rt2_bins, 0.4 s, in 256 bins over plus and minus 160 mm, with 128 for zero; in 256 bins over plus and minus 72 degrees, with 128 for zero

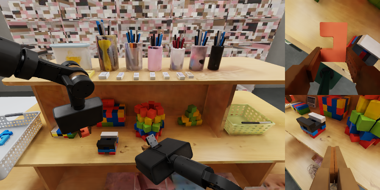R 475 1 95, 71 52 -47, 59 -81 0, 0. L 530 235 113, 23 16 -96, 56 -83 0, 27. Base. Camera 133 -3 482, 89 3 -46, 3 -100 -1

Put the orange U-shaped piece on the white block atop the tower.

0 128 128 128 128 128 128 255 137 92 117 128 128 123 177 128 128 128
